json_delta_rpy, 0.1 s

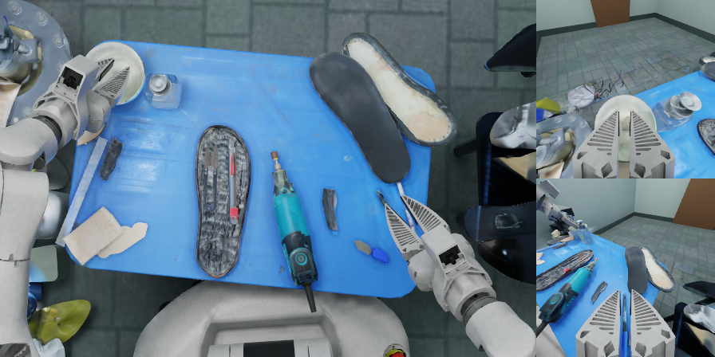R 441 -233 99, 64 32 -70, 45 -89 1, 22. L 715 238 53, 53 -32 -79, -52 -85 0, 24. Camera 414 -19 1467, 7 0 -100, -6 -100 -1

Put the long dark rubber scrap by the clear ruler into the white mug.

{"left": {"position": {"x": -7.8, "y": 1.9, "z": 22.9}, "rotation": {"roll": -1.9, "pitch": -3.4, "yaw": 0.4}, "grip": 0.19}}
